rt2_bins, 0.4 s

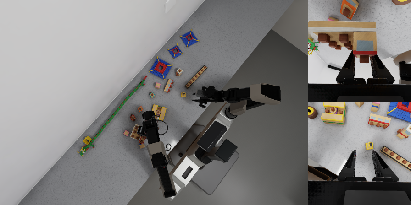R 258 -201 154, 61 35 -71, 50 -87 0, 37. L 334 201 118, 8 42 -90, -91 -34 -24, 31. Camera 294 142 1303, 11 -12 -99, -75 -67 0

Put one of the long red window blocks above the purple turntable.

0 128 128 128 128 128 128 162 125 99 128 152 140 48 255
